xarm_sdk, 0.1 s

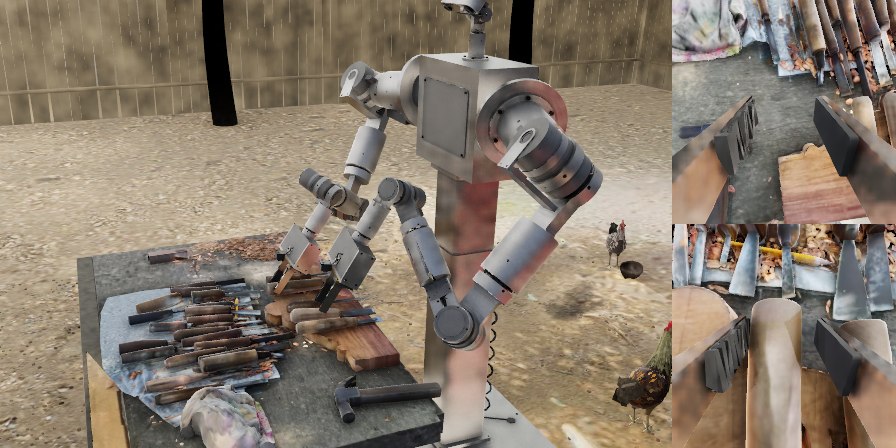R 475 -92 62, 57 -2 -82, -4 -100 -1, 47. L 469 291 185, 50 -8 -86, -17 -99 -1, 41. Camera 946 1674 908, -32 -88 -34, -94 34 0
right.set_servo_cartesian([475.2, -91.8, 61.6, -179.4, -34.9, -2.5])
right.set_gripper_position(413)
left.set_servo_cartesian([469.0, 290.9, 185.4, -179.7, -30.5, -9.9])
left.set_gripper_position(367)

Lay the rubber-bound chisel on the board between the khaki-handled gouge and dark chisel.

right.set_servo_cartesian([475.6, -91.7, 70.3, -179.4, -34.9, -2.6])
right.set_gripper_position(404)
left.set_servo_cartesian([469.0, 290.8, 185.5, -179.7, -30.4, -9.9])
left.set_gripper_position(355)
